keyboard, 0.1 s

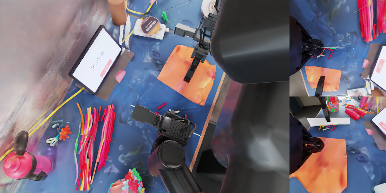R 179 927 365, -26 83 -50, 38 56 73, 0. L 80 912 183, 0 96 29, 40 -26 88, 1. Camera 949, 0 96 30, 100 0 0

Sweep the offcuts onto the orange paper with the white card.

R> f2 L> d6 w13 x1
